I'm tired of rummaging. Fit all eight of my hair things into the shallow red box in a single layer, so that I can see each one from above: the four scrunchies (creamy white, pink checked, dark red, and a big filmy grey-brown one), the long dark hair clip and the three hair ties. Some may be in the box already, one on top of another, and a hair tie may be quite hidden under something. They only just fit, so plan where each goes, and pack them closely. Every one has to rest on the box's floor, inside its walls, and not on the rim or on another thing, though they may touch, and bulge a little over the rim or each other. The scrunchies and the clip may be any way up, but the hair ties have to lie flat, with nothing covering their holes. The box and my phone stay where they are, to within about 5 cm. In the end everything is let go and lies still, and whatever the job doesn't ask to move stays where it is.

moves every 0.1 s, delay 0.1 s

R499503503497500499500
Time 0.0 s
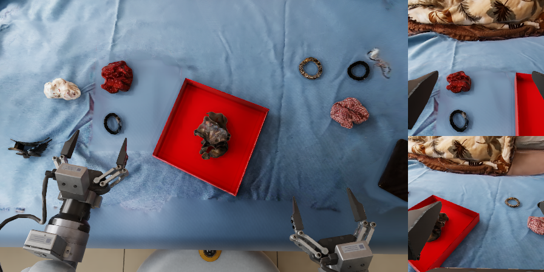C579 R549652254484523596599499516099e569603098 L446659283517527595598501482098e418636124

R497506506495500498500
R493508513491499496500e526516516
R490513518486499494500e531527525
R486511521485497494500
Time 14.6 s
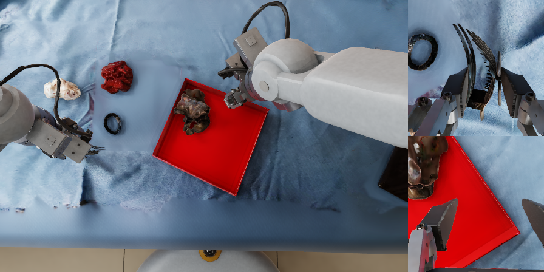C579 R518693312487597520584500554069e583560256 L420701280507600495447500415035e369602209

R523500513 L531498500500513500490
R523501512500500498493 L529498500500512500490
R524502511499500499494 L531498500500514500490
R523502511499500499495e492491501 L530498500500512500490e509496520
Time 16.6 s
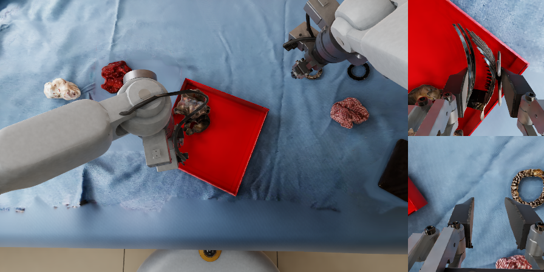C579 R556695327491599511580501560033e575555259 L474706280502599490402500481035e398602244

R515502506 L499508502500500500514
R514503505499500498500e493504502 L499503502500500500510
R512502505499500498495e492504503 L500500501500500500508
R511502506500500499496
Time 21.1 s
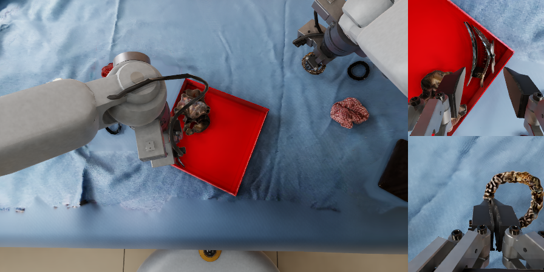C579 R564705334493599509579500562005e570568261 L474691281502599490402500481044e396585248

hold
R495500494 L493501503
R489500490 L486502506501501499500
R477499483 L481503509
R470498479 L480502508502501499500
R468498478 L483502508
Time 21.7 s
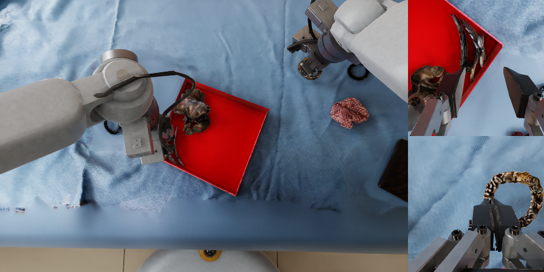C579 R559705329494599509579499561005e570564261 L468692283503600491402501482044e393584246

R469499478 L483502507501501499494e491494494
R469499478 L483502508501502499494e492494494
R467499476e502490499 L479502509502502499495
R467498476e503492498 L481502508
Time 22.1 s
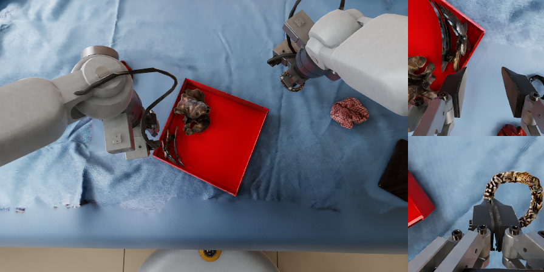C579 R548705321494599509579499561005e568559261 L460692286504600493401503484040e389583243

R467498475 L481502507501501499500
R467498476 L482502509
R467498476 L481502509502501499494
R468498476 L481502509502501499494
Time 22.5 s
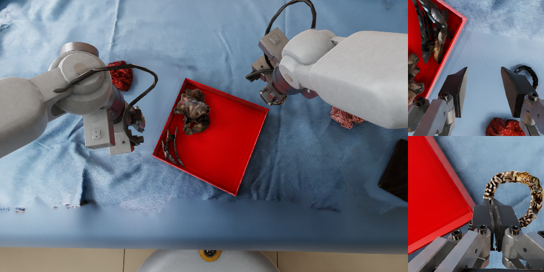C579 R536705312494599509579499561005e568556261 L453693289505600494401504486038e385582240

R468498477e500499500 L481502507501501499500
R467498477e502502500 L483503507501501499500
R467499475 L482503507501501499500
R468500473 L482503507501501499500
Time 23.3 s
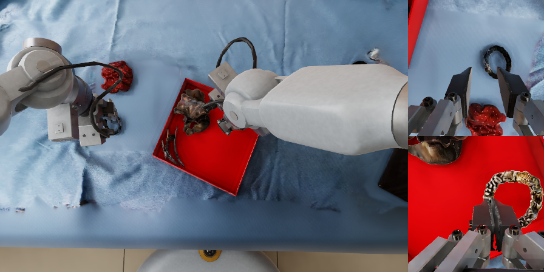C579 R513704296494599509579499562004e564556261 L439695295507600498401507489030e380579235

R467501474 L484502507
R469501476e496514502 L484502506501501500500
R480513484e502525502 L488501506e500492501
R488525490 L490501504501501499500e500489502
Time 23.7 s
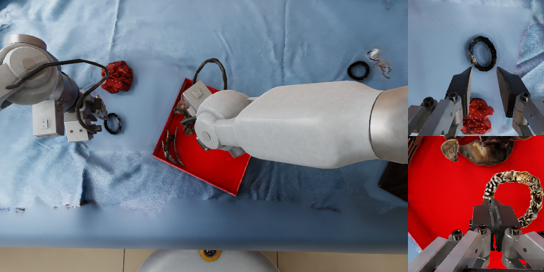C579 R500705286494599509579499562004e562561262 L432696298508600500401508491029e378579233

R496524498 L490501505
R498517502e504522499 L492501503
R499508503501500500514e508516499 L494501503500500500495
R499503501500501501513 L495501502500501499495e502490503
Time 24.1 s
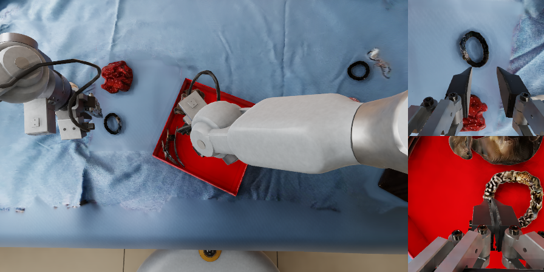C579 R499713285494599509578500562005e562570262 L429696299508600500401508492028e378576234

R498500501500500501510 L497501501e502490504
L498499502
R500491500 L502500501
R500483499 L502500501
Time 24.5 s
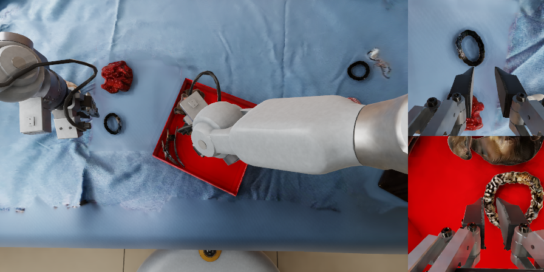C579 R499713285493599509578500562016e563572262 L427696300509600500401509492025e378574234

R500474500
R499473499e513486498 Le505489506
R500476500e512488498 Le506486507
R498481498
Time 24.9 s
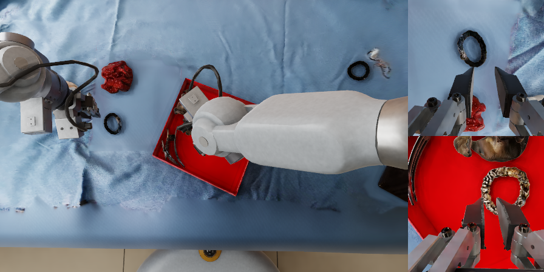C579 R499704284493599509579500562016e567566262 L428696300509600500401509493025e379572235

R499484499
R499488500
R500490501 Le506486506
R499491501 Le507484508
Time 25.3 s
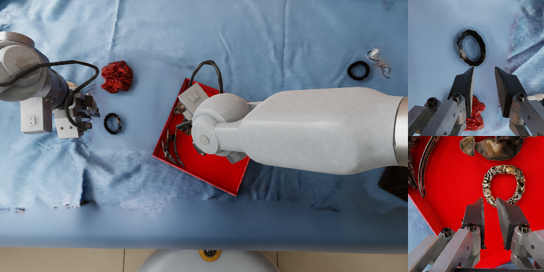C579 R499699284493599509578500562016e569562261 L428696300509600500401509492025e380571236

R499491501
R499491500
R499490500
R499492501 Le508486507
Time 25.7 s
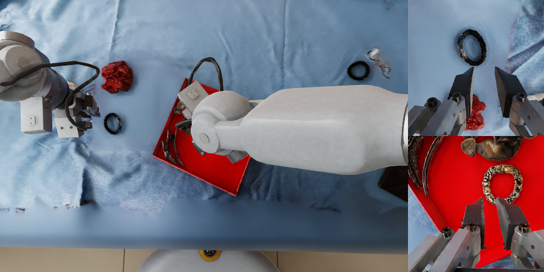C579 R499696284493599509578500562016e569560261 L428696300509600500401509493025e382568238

R499495501 Le508486507
R500498500e497495500
Re496495500
hold
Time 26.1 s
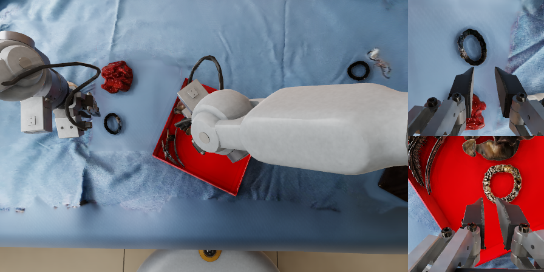C579 R499695284493599508578500562016e569559261 L428696300509600500401509493025e383565239

hold
hold
hold
hold
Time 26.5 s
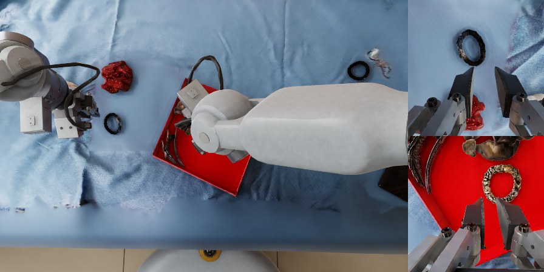C579 R499695284493599509578500562016e569558261 L427696300509600500401509492025e383565239

hold
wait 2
L500506500
L501511500500501500500
L501522499500503501500
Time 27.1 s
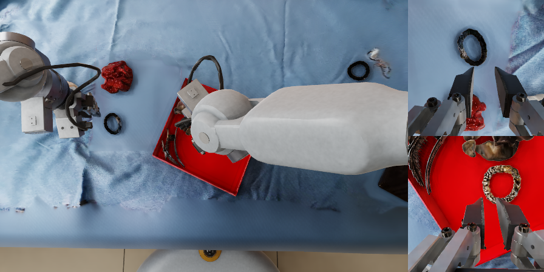C579 R499694284493599509578500562016e569558261 L428697300509600500401509492025e384565239

L501529501500503501500e514510514
L501530500e516510515
L498527501500501501500
L497522500
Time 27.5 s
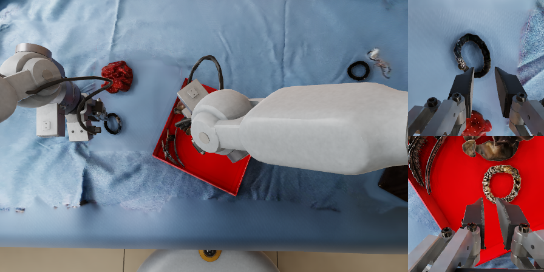C579 R499694284493599509578500562016e569558261 L429708300509600500400509496025e389570244

L499517499
L499509501500500500475e507500506
L499503500500500500475e505497504
L498499501500500500485
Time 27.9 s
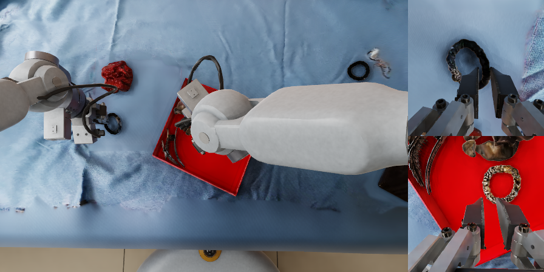C579 R499694284493599509578500562016e569558261 L430714300509600500400509496015e392573246

hold
hold
L498500500
L498492500
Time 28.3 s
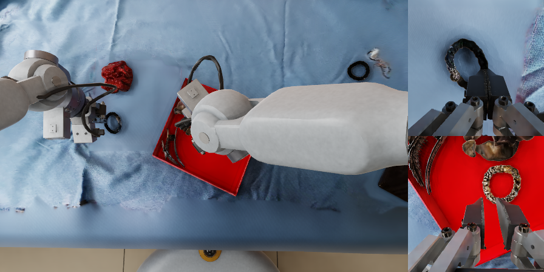C579 R499694284493599509578500562016e569558261 L429713300509600500400509497003e392572246

L499483500
L500478500
L501478499e500478499
L501488498e503484501
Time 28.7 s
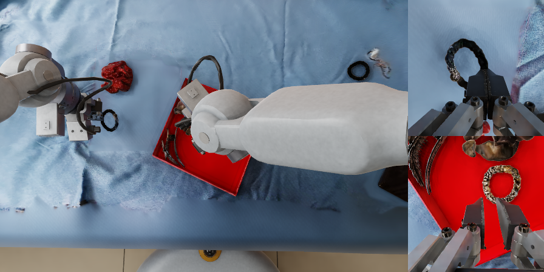C579 R499694284493599509578500562016e569558261 L429707300509600500401509496003e390568245

L501496500
L501501498
hold
hold
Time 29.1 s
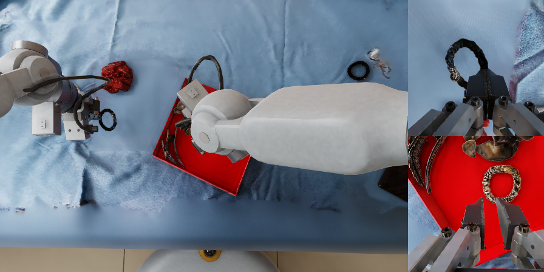C579 R499694284493599509578500562016e569558260 L429705300509600500400509496003e391564246

hold
R508500504 L509499498500499500497
R515500508 L517497497500497501497
R525501513 L527495495500495501497
R528501514501499500500 L534494494500494500497
R528501515 L534494493500495500497
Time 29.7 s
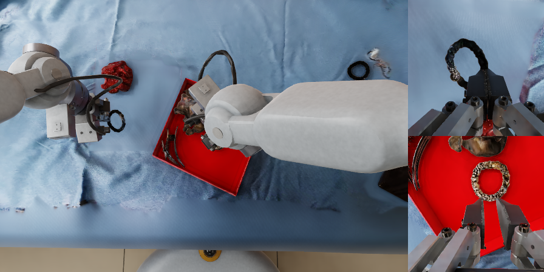C579 R505695286492599509578501563016e573557259 L436704299508600500401508490003e393564247

R527500514e509489496 L534494493500494500497
R528500515501500501500e507487496 L535494493500493500497
R531500519 L536494492500494500497
R522501511 L522496495500497500497
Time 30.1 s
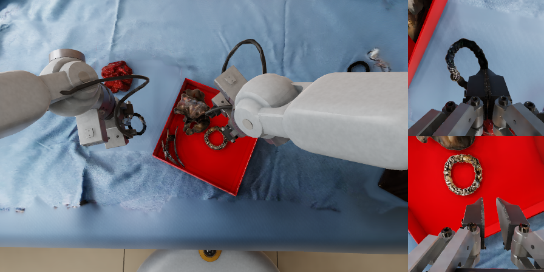C579 R516695291491599509577501564016e578553258 L450701296508600501402508480003e397563250

R519500511 L522496495500496500497
R523500513501499500500e501488498 L528495495500493501497
R532500518e501486497 L539493492500494500497
R522500512 L522496494
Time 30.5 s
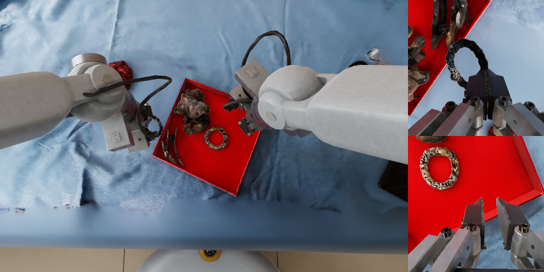C579 R524695295490599510577501564016e581551256 L461699293508600502405508471003e402562253

R521501512501500500500 L521497494500497500497
R524501513 L528496494500493500497
R533500518501500500500e502492497 L539494492500494499497
R520499512e493489500 L521497495500497500497e506507504
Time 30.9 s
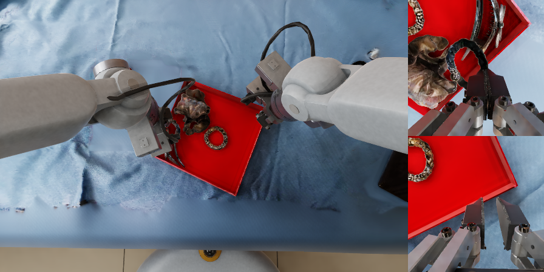C579 R533696298489599510576502565016e583549255 L472698291508600503407509464003e407563255

R521499513502500499505 L521497494499496500497e506509504
R524501513501499500505 L528496494499493500497
R532501517 L538494493500494500497
R520500512 L522496495500496500497
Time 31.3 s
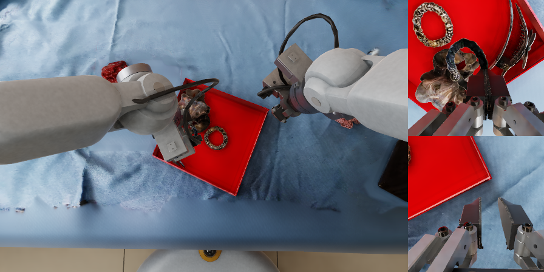C579 R542696302489599510575501566020e583547254 L483696288508600504410509457003e411566257

R520500512e498496500 L521497494500496500497
R524501513501499501500e499497500 L527496494500493501497
R533500518 L538494492500494500497e517515507
R523500512 L522496496500496500497e506514503
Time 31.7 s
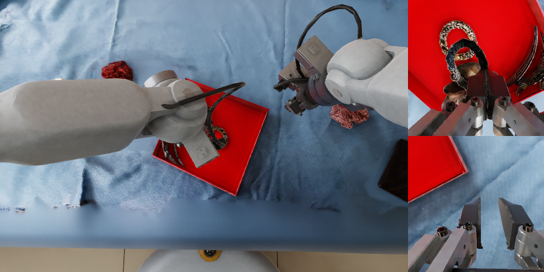C579 R550696306488599511574502567020e584546254 L494694286507600504414508450003e418567260

R520500512 L521497496500495499497
R524501513501499500500 L528495496500493500497
R533502516 L538494492499494500497
R521502510 L521497496500496500497e510513502
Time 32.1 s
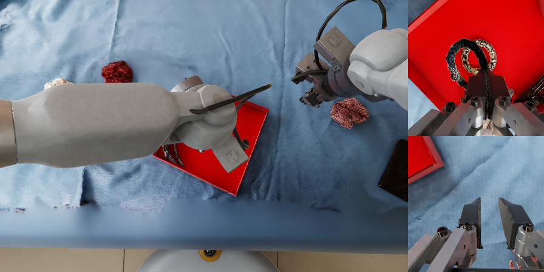C579 R558695310488599512574501567020e586547253 L503693284507600505418509443003e423571261

R521502510501500500500 L518507497500496500497e508522501
R524502512 L523516495499494500497
R523502510 L521511495500496499497
R521501511501500500500 L507517500
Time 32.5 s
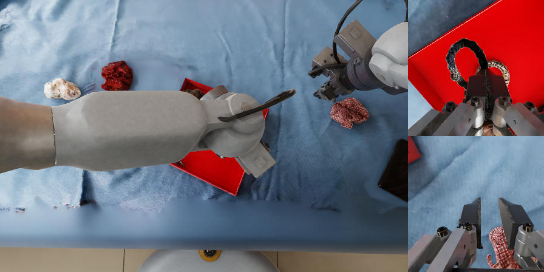C579 R568696315487598512574501568020e588549252 L514695281507600505422509438003e430580262

R524502511 L500528502
R533502514502500499500 L499535499e503532495
R530502514 L499533500e502534494
R525502512 L499525499
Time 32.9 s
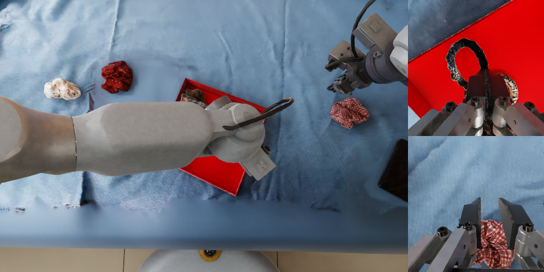C579 R576696319486598514573501569020e590552252 L515706281507600506423510437003e432588261

R523502511501500500500 L499517501
R521501510 L501508502500500500514
R520501508 L500503501500500501514e498511497
R518501508 L500500500500501500511e496511496
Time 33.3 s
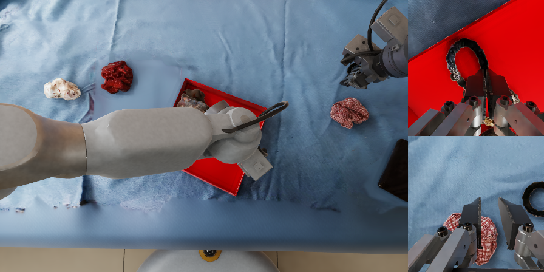C579 R584696322486598514572500569020e592555252 L515712281507600506423509437009e432593260

R518502508e507512498 L500501499
R518502508500500500500e508512498 L498492500
R515501508 L498483499
R513500508 L498472499
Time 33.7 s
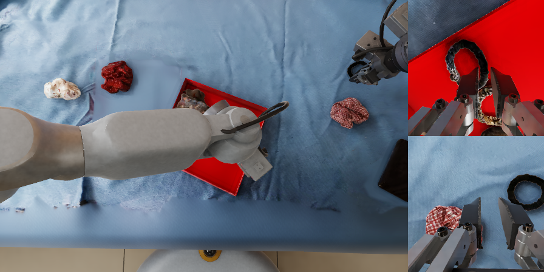C579 R590697325485598514572501569020e593558251 L515710281507600506423509437015e431595260

R510501506501500500500 L498470499e488495499
R508502503 L500472499e489498498
R507502502 L500479498
R508501503 L500483499
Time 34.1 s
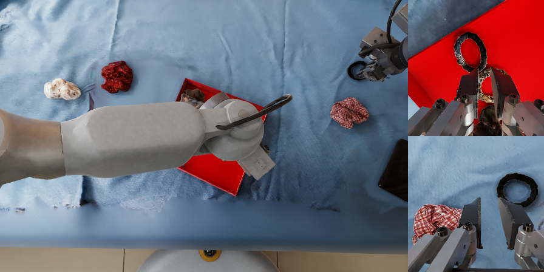C579 R593697326485598515572501569020e594560251 L514700280507600506423509437015e427591260

R508501503 L499485500
R508501503 L499488500
R507501502 L500491501e497504498
R508501502501499499500 L499495501e497507498
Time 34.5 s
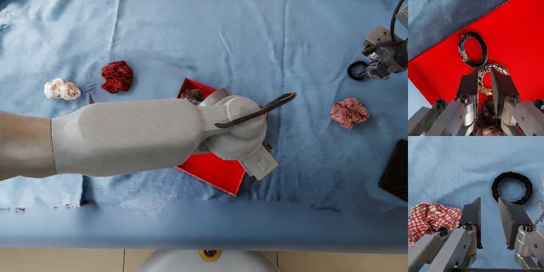C579 R595696327485598515572501569020e594561251 L514694280507600506423509437015e426589260

R509502502
R510502502
R511502503
R509501503
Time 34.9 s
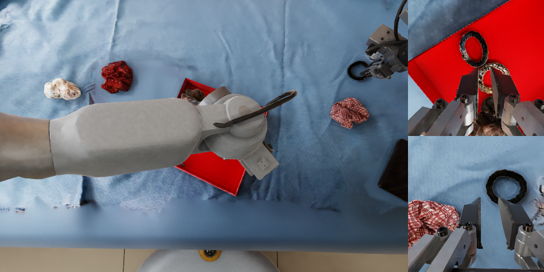C579 R597697328485598515571500570020e594562251 L514693280507600506423509437015e425590260

R506501501
R503501500
R503501500
R503501500
R503501500
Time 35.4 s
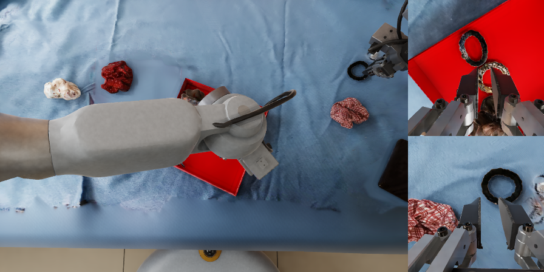C579 R598697329485598515571500570020e594563251 L514693280507600506423509437015e425590260

R502501499
hold
hold
hold
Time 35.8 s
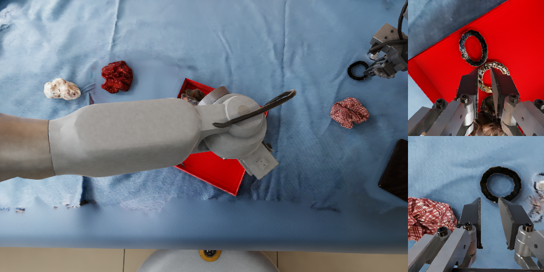C579 R599697329485598515571500570020e594564251 L514693280507600506423509437015e425590260

hold
R498509500
R495517501500499501500
R491526502
R492529505500498500500
R494519504
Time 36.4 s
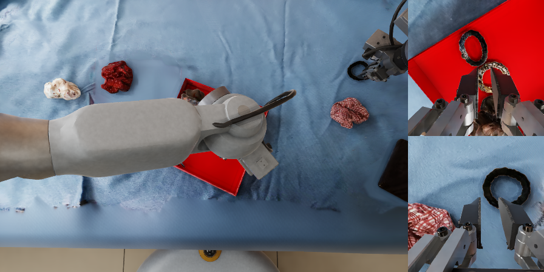C579 R597705329485598515570500571020e592570252 L514693280507600506423509437015e425590260

R496513504
R497512506
R496510503500500501479
R497504502500500501479
